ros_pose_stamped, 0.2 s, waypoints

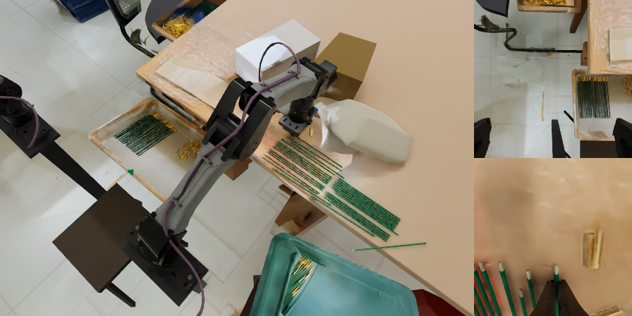R 491 -340 13, 0 -2 -100, 100 -1 0, 2. L 282 343 317, 48 -1 -88, 1 -100 2, 90. Camera 12 -519 785, 35 29 -89, 64 -77 0
right_pose: {position: {x: 0.4906, y: -0.3404, z: 0.0131}, orientation: {x: 0.710, y: 0.704, z: -0.005, w: 0.006}}
right_gripper: {position: 0.0021}
left_pose: {position: {x: 0.2815, y: 0.3430, z: 0.3171}, orientation: {x: 0.968, y: 0.006, z: 0.249, w: 0.008}}
left_gripper: {position: 0.0896}

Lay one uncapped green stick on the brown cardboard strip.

right_pose: {position: {x: 0.4974, y: -0.3394, z: 0.0368}, orientation: {x: 0.710, y: 0.704, z: 0.013, w: 0.020}}
right_gripper: {position: 0.0000}
